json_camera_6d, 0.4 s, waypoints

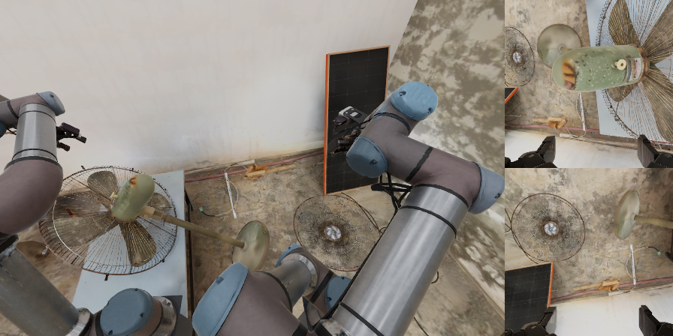R 305 -49 705, -1 26 97, -100 3 -2, 88. L -735 -96 905, 34 40 85, -92 33 21, 88. Camera 1294, -3 -68 -73
{"right": {"position": [0.305, -0.049, 0.705], "rotation": [0.029, 0.966, -0.255, -1.000, 0.026, -0.017], "gripper": 0.088}, "left": {"position": [-0.735, -0.096, 0.905], "rotation": [0.196, 0.853, -0.484, -0.919, 0.332, 0.212], "gripper": 0.088}}

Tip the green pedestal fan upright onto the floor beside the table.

{"right": {"position": [0.305, -0.049, 0.705], "rotation": [0.029, 0.966, -0.255, -1.000, 0.026, -0.017], "gripper": 0.088}, "left": {"position": [-0.917, 0.009, 0.968], "rotation": [0.321, 0.848, -0.421, -0.832, 0.465, 0.303], "gripper": 0.088}}
